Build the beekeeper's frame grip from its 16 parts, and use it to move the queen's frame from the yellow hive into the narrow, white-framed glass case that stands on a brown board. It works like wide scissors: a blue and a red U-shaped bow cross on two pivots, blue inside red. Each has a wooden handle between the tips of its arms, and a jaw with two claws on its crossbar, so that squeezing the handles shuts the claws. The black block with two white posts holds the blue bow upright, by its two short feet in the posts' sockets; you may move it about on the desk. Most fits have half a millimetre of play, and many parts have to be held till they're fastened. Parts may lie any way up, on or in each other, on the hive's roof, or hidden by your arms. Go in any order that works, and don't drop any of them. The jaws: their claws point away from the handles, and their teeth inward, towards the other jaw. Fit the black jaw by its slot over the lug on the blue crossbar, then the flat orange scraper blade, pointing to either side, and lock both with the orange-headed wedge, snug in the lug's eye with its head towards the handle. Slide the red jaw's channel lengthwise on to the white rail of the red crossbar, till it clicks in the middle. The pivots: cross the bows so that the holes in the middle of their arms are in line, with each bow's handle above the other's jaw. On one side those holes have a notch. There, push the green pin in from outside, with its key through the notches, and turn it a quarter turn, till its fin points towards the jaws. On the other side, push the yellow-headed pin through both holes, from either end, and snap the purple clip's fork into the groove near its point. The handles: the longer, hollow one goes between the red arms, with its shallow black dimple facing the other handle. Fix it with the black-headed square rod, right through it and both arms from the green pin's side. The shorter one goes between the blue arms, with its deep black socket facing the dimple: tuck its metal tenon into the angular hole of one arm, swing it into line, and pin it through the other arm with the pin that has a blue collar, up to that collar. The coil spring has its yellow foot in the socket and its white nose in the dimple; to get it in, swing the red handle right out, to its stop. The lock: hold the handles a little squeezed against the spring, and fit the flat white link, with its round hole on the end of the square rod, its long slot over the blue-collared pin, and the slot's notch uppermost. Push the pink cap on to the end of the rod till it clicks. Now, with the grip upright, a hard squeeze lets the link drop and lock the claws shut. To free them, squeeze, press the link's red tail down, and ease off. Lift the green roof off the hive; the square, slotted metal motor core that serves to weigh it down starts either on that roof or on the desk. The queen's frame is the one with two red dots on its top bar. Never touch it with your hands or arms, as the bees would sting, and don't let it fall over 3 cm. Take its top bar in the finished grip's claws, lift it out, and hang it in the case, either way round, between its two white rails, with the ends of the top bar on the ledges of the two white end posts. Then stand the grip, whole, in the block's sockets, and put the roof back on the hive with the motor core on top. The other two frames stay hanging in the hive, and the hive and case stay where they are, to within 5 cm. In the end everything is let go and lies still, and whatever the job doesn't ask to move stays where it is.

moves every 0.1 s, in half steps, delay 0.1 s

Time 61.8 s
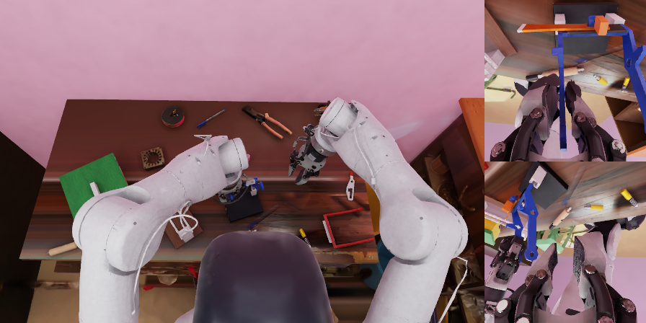C564 R538730349461591486583528453019e582641288 L495740339501600503594498533006e455632283

L503516496e519502497
L501514497
L502508499
L500512500
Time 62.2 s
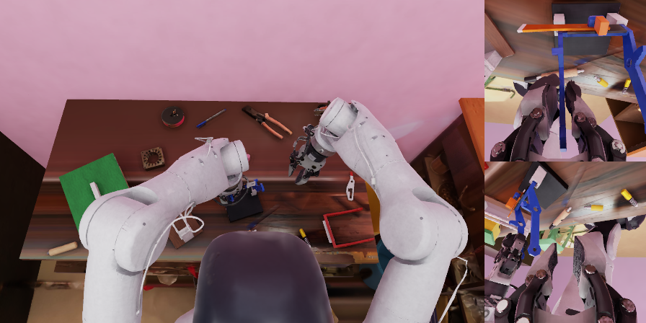C564 R538730349461591486583528453019e582641288 L495742339501600502594498533006e457633284

L500516500
L502518499
L502510499
L502504499
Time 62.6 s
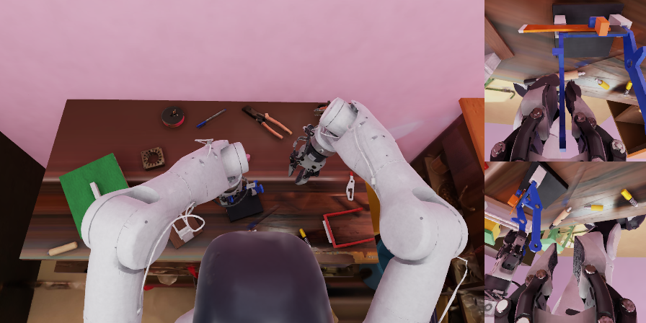C564 R538730349461591486583528453019e582641288 L495745339501600502594499533006e457634284

hold
hold
R525514487497508499505 L502502499501500502514
R549528477494516501505 L502502499501500502514
R565532473492520502500 L501500497500500500511
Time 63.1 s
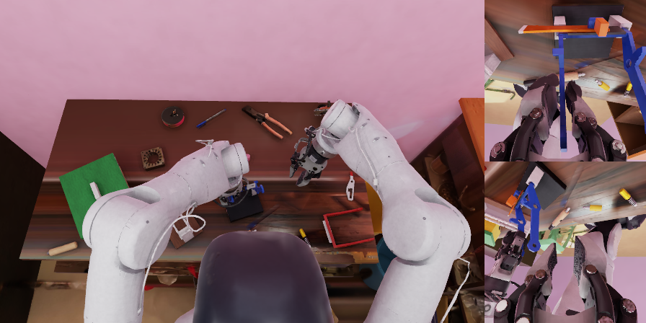C564 R544733347460591486580527446023e586641286 L495745339500600503594499533017e457634284

R565530473491520500500 L501478497
R562530472493520499500 L500456496
R562532472493518499500e557510480 L499442498
R562532472494518501500e557514480 L497460504504506500512
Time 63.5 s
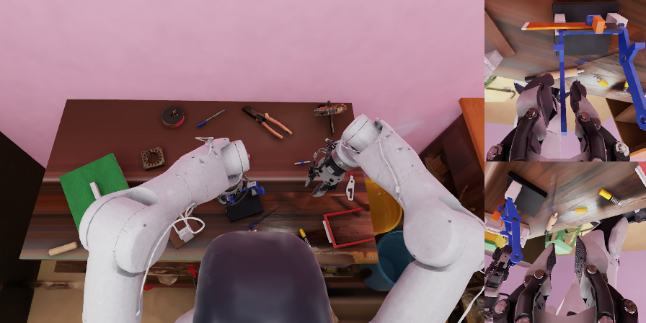C564 R556739342459590486573523436023e594642283 L495739339500600503594499533018e457632282

R559532474494520501500 L496478509509514500512
R561530473492520502500 L495486507512516501507
R562530472492520502500 L489502519512518501500
R565532473493520499500 L485520528513520500500
